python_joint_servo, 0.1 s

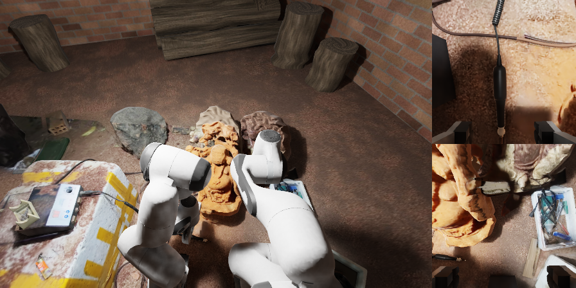R joints 0 -39 1 -158 0 121 45, 338 -193 473, 3 -2 -100, 1 -100 2, 77. L joints -29 28 15 -174 28 196 -77, 198 113 136, -11 2 -99, 98 -18 -11, 54. Camera -123 -29 1259, 63 3 -78, 5 -100 0
right.servo_j([-0.007, -0.674, 0.018, -2.754, -0.008, 2.115, 0.790])
right.gripper.move(0.077)
left.servo_j([-0.503, 0.485, 0.260, -3.031, 0.496, 3.423, -1.347])
left.gripper.move(0.054)

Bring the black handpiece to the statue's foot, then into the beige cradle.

left.servo_j([-0.524, 0.545, 0.252, -3.021, 0.473, 3.466, -1.378])
left.gripper.move(0.057)
